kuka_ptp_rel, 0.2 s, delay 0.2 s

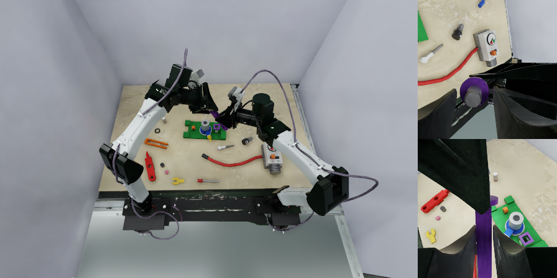R joints 29 74 61 -2 -34 -1, 307 -34 297, 43 88 -21, 87 -47 -13, 18. L joints -32 100 111 -53 26 -37, 324 -5 326, 34 -72 -61, -26 -69 67, 45. Camera -163 8 966, 48 0 -88, -1 -100 -1

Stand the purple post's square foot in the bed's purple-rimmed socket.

R: PTP_REL {A1 0.00, A2 -0.08, A3 -0.24, A4 0.48, A5 -0.08, A6 0.04}
R: GRIP(4.9)
L: PTP_REL {A1 -0.06, A2 0.07, A3 -0.06, A4 -0.03, A5 -0.02, A6 -0.09}
L: GRIP(44.7)
